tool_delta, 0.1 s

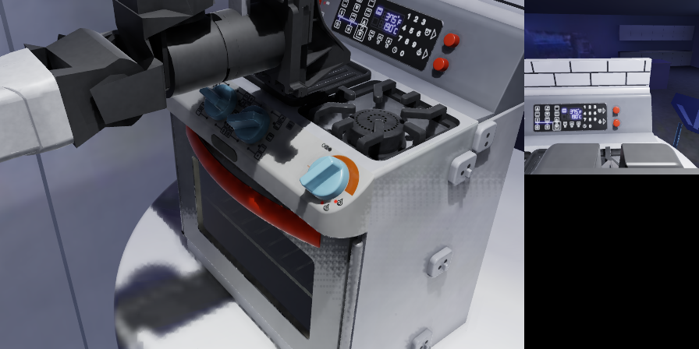R 76 245 536, 82 1 57, 57 1 -82, 0. Camera 670, 0 58 81, 100 0 0

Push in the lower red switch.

R486505541501497499500
